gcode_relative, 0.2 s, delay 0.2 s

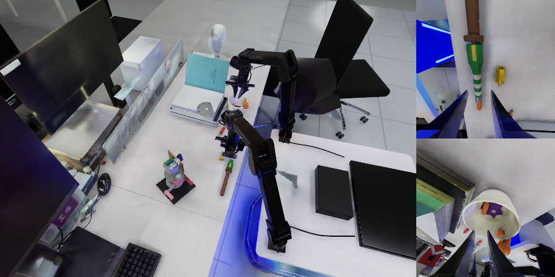R 303 -413 102, 12 30 -95, -90 -38 -24, 22. L 257 -58 59, -2 5 -100, 100 -3 -2, 40. Camera 201 627 1023, 16 -60 -79, -97 -26 0

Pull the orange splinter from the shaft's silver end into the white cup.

T1 G91 G1 X-0.7 Y0.5 Z2.1 A0.0 B0.0 C0.0 S22.7
T2 G91 G1 X-2.3 Y-0.8 Z0.7 A-0.1 B-0.1 C-0.3 S41.2
